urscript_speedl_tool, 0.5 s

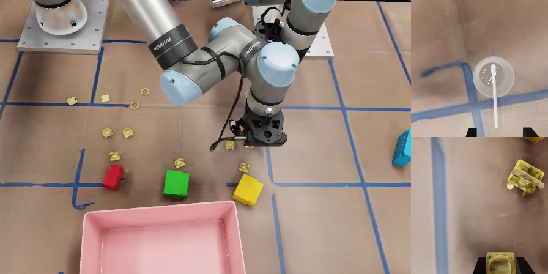R 166 781 434, 0 100 0, -100 0 -3, 24. L 225 720 578, -8 100 1, 16 0 99, 36. Camera 804, 5 87 49, 100 -6 0

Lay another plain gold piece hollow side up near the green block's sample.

speedl(in_tool([-0.001, -0.001, 0.000, 0.00, 0.01, 0.00]), a=5) # right
rq_move(149) # right
speedl(in_tool([0.000, 0.000, 0.000, 0.00, 0.00, 0.00]), a=5) # left
rq_move(152) # left
